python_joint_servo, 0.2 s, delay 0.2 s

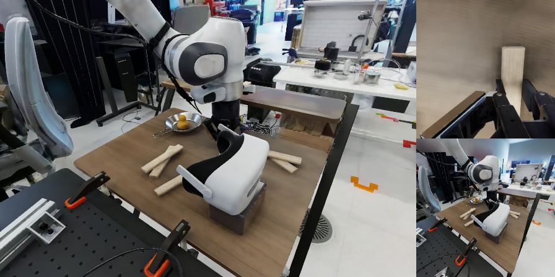R joints 21 49 -24 -101 32 143 142, 646 -23 15, 0 0 -100, 28 -96 0, 24. Camera 196 -318 404, 65 52 -55, 60 -80 -4
arm.servo_j([0.363, 0.860, -0.412, -1.759, 0.555, 2.501, 2.486])
arm.gripper.move(0.024)

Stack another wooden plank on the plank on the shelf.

arm.servo_j([0.383, 0.789, -0.446, -1.763, 0.512, 2.435, 2.517])
arm.gripper.move(0.000)
